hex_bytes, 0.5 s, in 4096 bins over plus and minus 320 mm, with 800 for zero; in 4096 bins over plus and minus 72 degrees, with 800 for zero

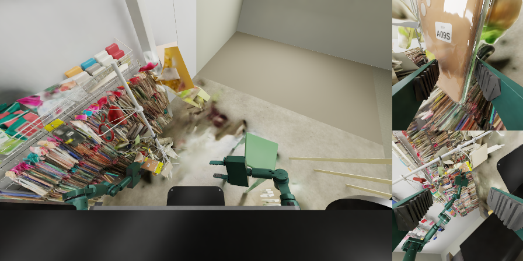R 96 705 185, -88 44 20, 27 79 -56, 80. L -412 1028 293, 14 71 69, -11 70 -71, 52. Base. Camera 1587, 0 86 51, 100 0 0

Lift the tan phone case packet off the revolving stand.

8008008008008008000007F880B7F68008008005E68008007FB
